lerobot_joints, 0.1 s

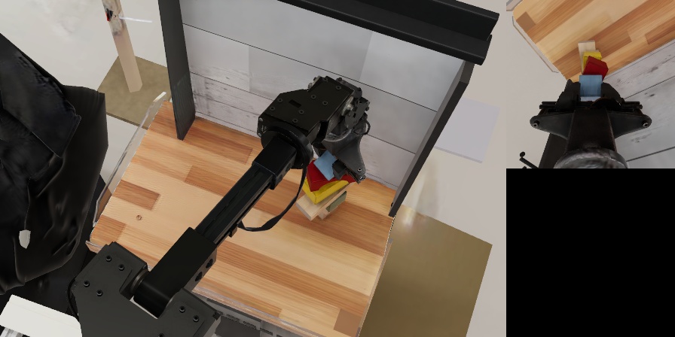R joints -13 9 2 -2 72 19, 340 -101 183, 13 -9 -99, 56 83 0, 29. Camera -7 -129 862, 40 15 -90, 35 -94 0
{"j1.pos": -13.2, "j2.pos": 8.9, "j3.pos": 1.9, "j4.pos": -2.0, "j5.pos": 71.9, "j6.pos": 19.3, "grip.pos": 51}

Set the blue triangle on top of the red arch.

{"j1.pos": -13.2, "j2.pos": 9.5, "j3.pos": 2.3, "j4.pos": -2.0, "j5.pos": 71.4, "j6.pos": 19.4, "grip.pos": 0}
